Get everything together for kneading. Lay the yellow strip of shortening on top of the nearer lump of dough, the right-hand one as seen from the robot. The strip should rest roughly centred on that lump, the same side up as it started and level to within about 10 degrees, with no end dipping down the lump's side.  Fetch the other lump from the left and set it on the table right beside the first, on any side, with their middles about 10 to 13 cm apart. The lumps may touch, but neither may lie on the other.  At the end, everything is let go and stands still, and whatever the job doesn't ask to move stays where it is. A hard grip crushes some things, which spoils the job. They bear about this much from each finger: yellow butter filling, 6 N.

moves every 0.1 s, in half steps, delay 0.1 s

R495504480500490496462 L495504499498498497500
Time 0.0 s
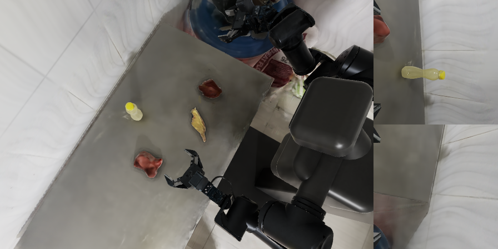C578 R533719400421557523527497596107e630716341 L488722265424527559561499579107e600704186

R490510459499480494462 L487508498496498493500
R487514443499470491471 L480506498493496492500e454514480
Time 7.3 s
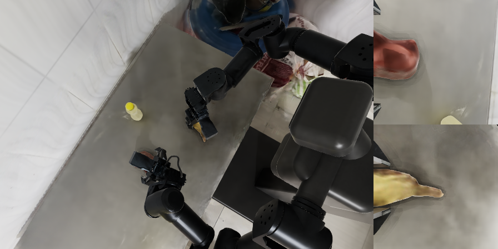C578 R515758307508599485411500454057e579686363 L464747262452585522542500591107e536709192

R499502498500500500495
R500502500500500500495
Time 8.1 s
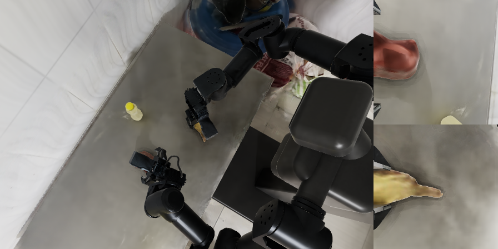C578 R515759306508599485411500454046e579686363 L464747262452585522542500591107e536709192

hold
hold
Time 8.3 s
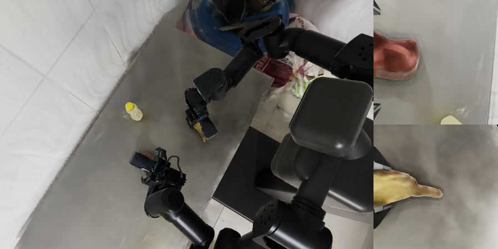C578 R515759306508599485411500454045e579686363 L464747262452585522542500591107e536709192

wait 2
R501472502 L498506501
R502442503 L497514502
R499426514 L496520500
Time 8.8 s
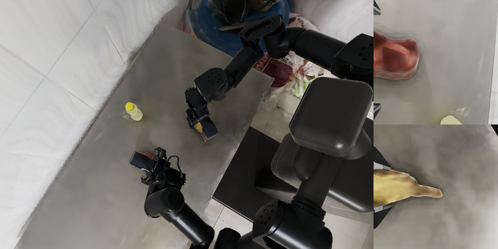C578 R516756306509599485412501453045e580686364 L464747262452585522542500591107e536709192

R502428527 L496520500e494490482
R503440529 L497516499e493488481
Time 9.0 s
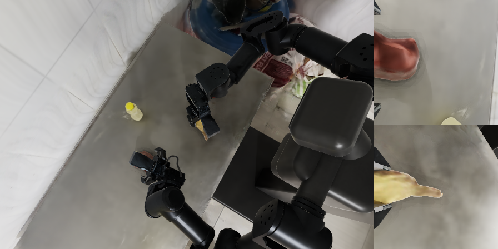C578 R516748308509599485412501453045e580683366 L463749262452585523542499591107e535709192

R507452540 L496518498498502501500
R515458554 L496520500
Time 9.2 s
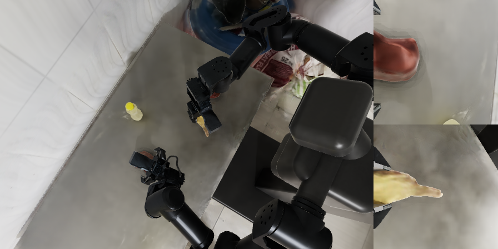C578 R517743311508599485412500453045e582681369 L463751262452585523542500591107e535708190

R512472544 L497514499
R510482545 L498512501
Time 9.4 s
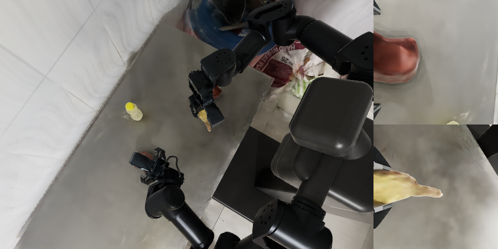C578 R519740316508599485411500453045e585679373 L462753262452585523543500590107e535708190

R517488553e529470534 L494514501
R518492563e533468536 L494516501
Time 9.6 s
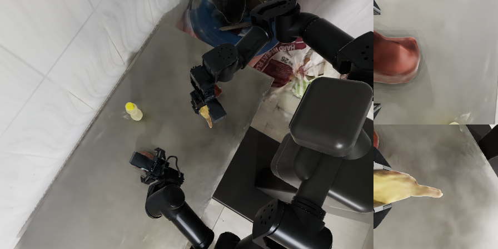C578 R520738319508598485412500453045e587677375 L462754263452585523543500591107e535708190

R517496562 L494514501
R517500553 L492510502
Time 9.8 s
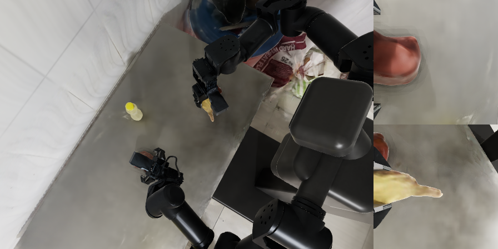C578 R522738326508599485412500453045e591674379 L462756263452585523543500590107e535708190

R515500547 L492510502
R512502541 L495504503499498503460
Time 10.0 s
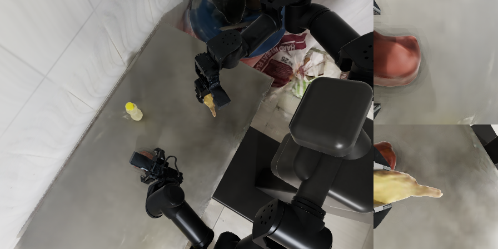C578 R524738331508599485412500453045e594673381 L461757263452585523543500590107e535708190

R511504540 L498500501499500503460
R509506536 L501498502500500500467
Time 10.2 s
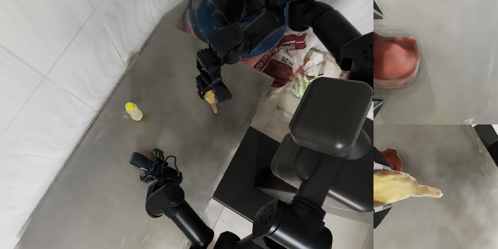C578 R525739334508599485412500453045e596673382 L461758263452585522542501591091e534708190

R510506533 L501500502500500500485
R510508529 L500502500500500500490
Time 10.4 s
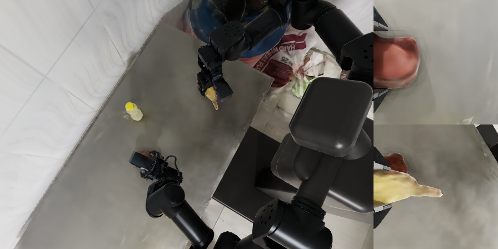C578 R526739338508599485412500453045e598672383 L461757263451585522542501591076e535708190

R508510525 L500502500500500500491
R508512521 L500502500500500500492
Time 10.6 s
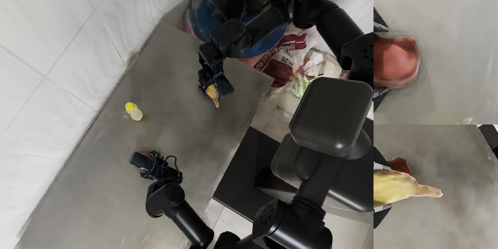C578 R527740340508599485412500453045e600672384 L461757263451585522542501591075e535708190

R506512518 L500502500500500500492
R504510511
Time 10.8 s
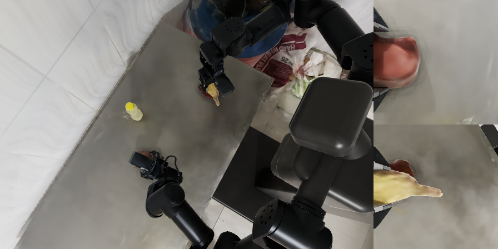C578 R528741342508599485412500453045e601672384 L461758263451585522542501591075e535708190

R502510508
R501510506
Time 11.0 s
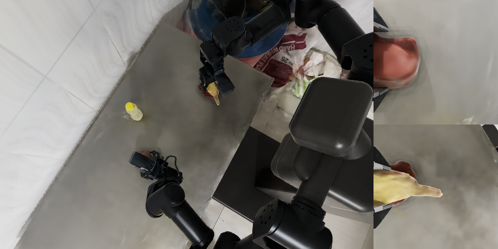C578 R528742343508599485412500453045e601672384 L461758263451585522542501591075e535708190

R501510506
R502512503
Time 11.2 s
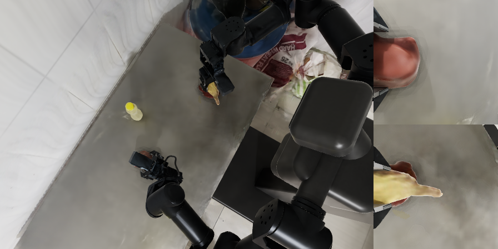C578 R528743344508599485412500453045e602672384 L461758263451585522542501591075e535708190

R501514502
R501510502
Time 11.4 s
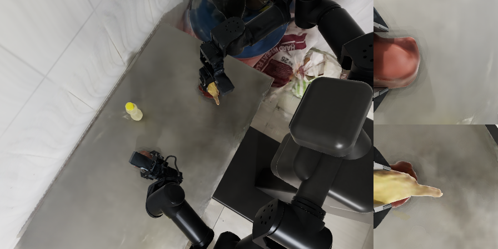C578 R528745344508599485411500454045e602672384 L461758263451585522542501591075e535708190

hold
hold
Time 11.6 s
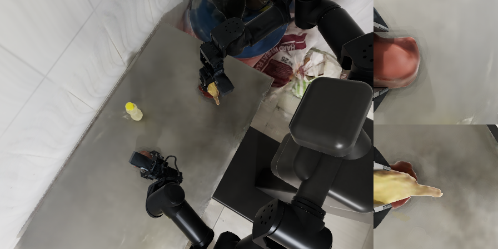C578 R528746344508599485411500454045e602672384 L461758263451585522542501591075e535708190

hold
hold
R500500500500500500530 L512476516500502500471
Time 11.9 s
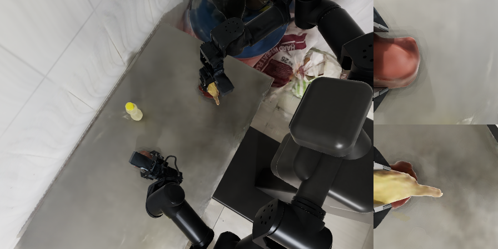C578 R528746344508599485411500454045e602673384 L461758263451585522542500591075e535708190

R500500500500500500530 L523454531499504503490
R500500500500500500521 L512462528502504503472
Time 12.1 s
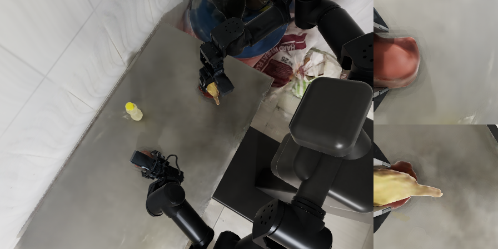C578 R528746344508599485411500454061e602673384 L463756264452585521543501590074e535708191

R500496500500500500506 L513470534504506502473
R500492500 L526470545501512502473
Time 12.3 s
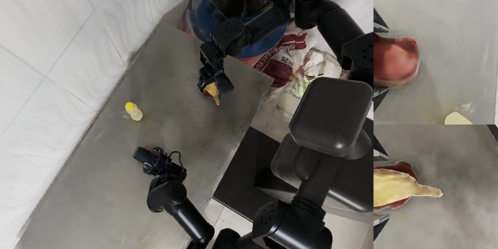C578 R528746344508599485411500454074e602673384 L465752267452585523545501589074e535709193

R500488500 L535466561501516502490
R498490501 L519476537501508502490
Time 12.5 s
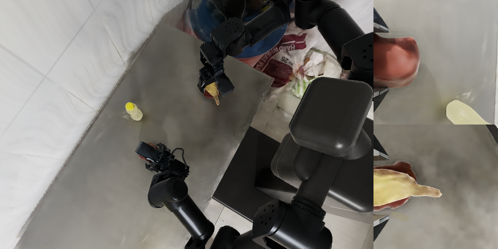C578 R529745344508599485412500453074e602672384 L468750272453585525549501587074e534710195

R499480503 L521486541503512501490
R499470503 L530492552501518502490e480492509
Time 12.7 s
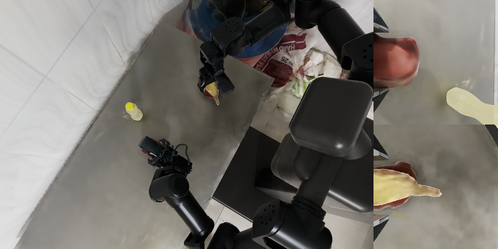C578 R529744344508599485412500453074e602672384 L471749275454585527552501585074e533710197

R496464505 L541492566501522502490e478492513
R498476504 L523494540499514503490
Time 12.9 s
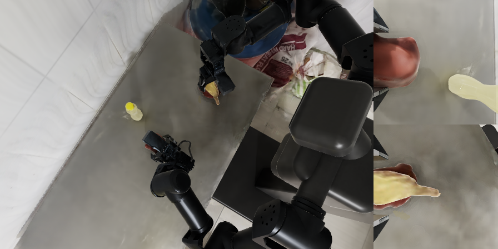C578 R529741344508599485412500453074e602671385 L475748281456585530558501582074e532709198

R501472509 L523494540501514502490
R504462514 L533494553501518502490
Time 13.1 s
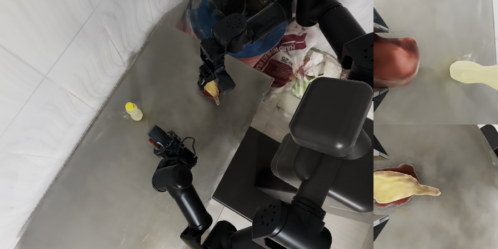C578 R529739344508599485412500453074e602670385 L477748285458585532562501579074e531709200

R501454518 L541494562503520501490
R505460525 L538494561503520501490e477492525
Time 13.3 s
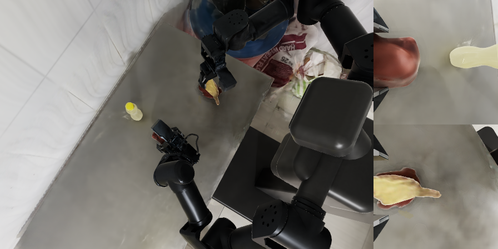C578 R529735346509599485411501453074e603669386 L482748290460585535567501574074e530709202

R512464532 L538496561501520502490e473490525
R510474529 L527496547499516503490
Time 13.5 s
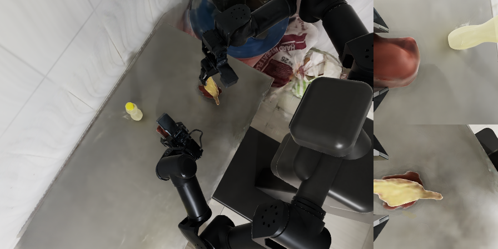C578 R530732348508599485412500453074e605667387 L486749296463585538572500569074e528709204

R510480529 L527494547501516502490
R516482535 L532494555501518502490
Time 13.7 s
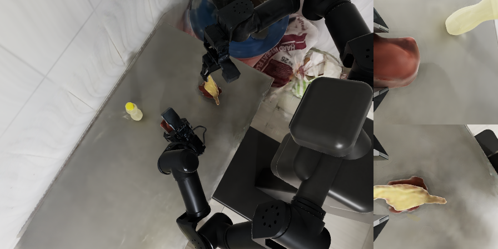C578 R531729351508599485412500453074e607665388 L489749301465585540576501565074e527709207

R519484540 L537494560500520500490
R516486539 L535494556500518500490e474486531
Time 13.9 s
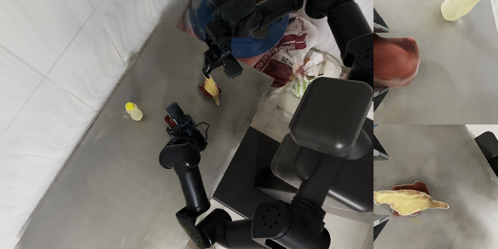C578 R533728354508599485412500453074e609664389 L493749306468585542580501560074e525708210

R515486533 L526496549501514502490e475484524
R512486532 L525498543502516503490
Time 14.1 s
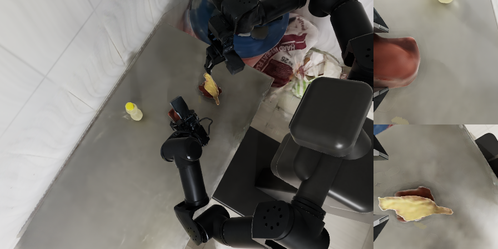C578 R535727357508599485412500453074e611663389 L497749311471585544584500555074e523707214

R512488528e516478507 L522500538501512502490
R511490526e513478506 L523502535501510502490
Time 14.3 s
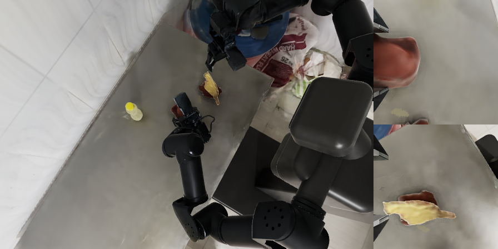C578 R536726360508599485412500453074e613662390 L499750315473585546586500551074e522707216

R511490526 L519506533501510502490
R509490523 L517506529501508502490e487490517
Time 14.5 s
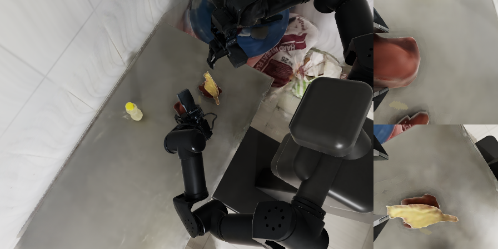C578 R537725362508599485412500453074e614660391 L502751318474585547588501547074e522706218

R508492521 L513506527501506502490e486490513
R507492519 L512508521
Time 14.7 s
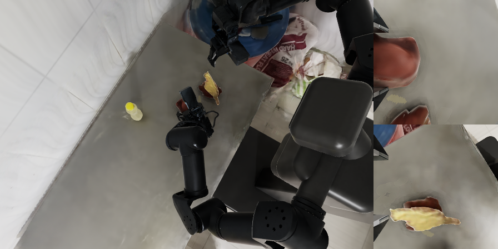C578 R538724364508599485412500453074e616659391 L504752321476585547589500545074e521706220

R507492517 L508510518501504502490
R506492515 L510508517
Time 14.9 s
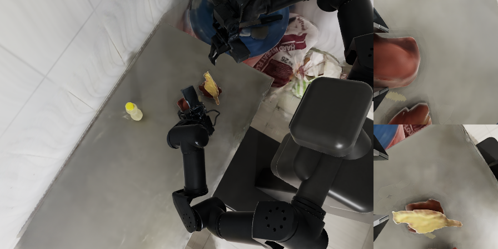C578 R539724366508599485412500453074e616659391 L505753322476585548590501544074e521706221

R504494511 L504504511
R501496506 L503502510500500500504
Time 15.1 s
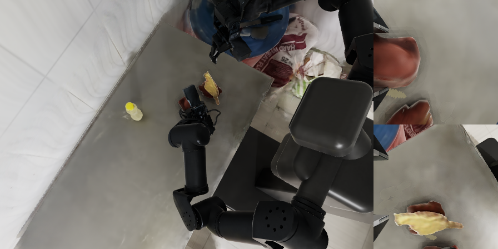C578 R539724367508599485412500453074e617658391 L506755324476585548590501543074e521706221

L503504510
L502504511503500501490
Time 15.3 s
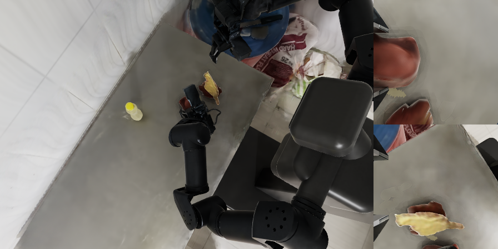C578 R539724367508599485412500453074e617658391 L507756324477585548590501543074e521706222

L501504509
Re498488501 L503508505500502500504
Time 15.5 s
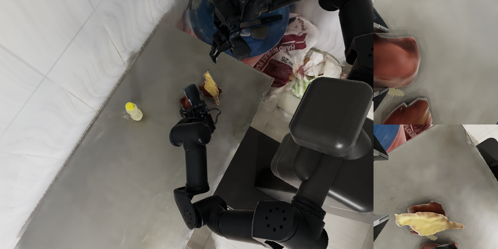C578 R539723368508599485412500453074e617658391 L507756325477584548590500543074e521706222

Re497486502 L502506503
L500500504501500502490
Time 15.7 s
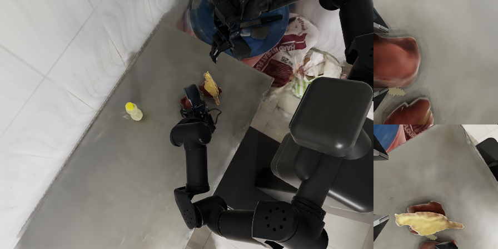C578 R539723368508599485411500453074e617657391 L507757325477585548591500542074e522706222

L500498504
L499498503501500502504
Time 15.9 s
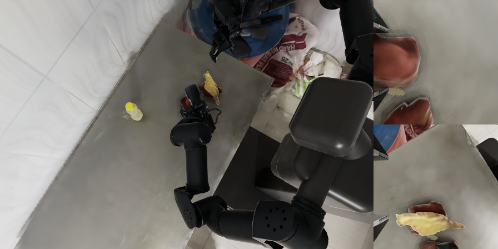C578 R539723368508599485412500453074e617657391 L507757325477584548591500542074e521706222

hold
L499498503500500500490
